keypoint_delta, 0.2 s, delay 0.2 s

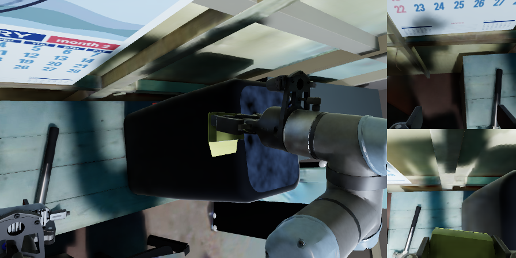R 460 442 125, 0 96 27, 99 -5 15, 74. L 79 617 -47, -5 88 48, 99 0 11, 88. Camera 1044, 63 76 16, 77 -64 0

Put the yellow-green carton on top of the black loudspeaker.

R504477485540497507461500495
